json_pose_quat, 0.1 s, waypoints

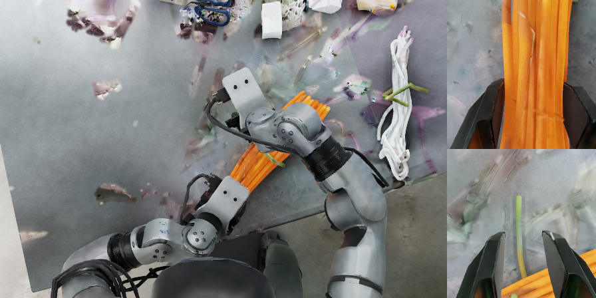R 349 -26 57, 39 20 -90, 47 -88 1, 30. L 201 -9 22, 56 -37 -74, -57 -82 -2, 42. Camera 148 3 853, 16 1 -99, 4 -100 0
{"right": {"position": [0.349, -0.026, 0.057], "rotation": [0.051, -0.945, -0.237, -0.220], "gripper": 0.030}, "left": {"position": [0.201, -0.009, 0.022], "rotation": [0.100, 0.890, -0.279, 0.346], "gripper": 0.042}}

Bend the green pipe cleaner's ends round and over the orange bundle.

{"right": {"position": [0.355, -0.022, 0.060], "rotation": [0.054, -0.944, -0.228, -0.233]}, "left": {"position": [0.199, -0.012, 0.022], "rotation": [0.105, 0.892, -0.287, 0.334], "gripper": 0.000}}
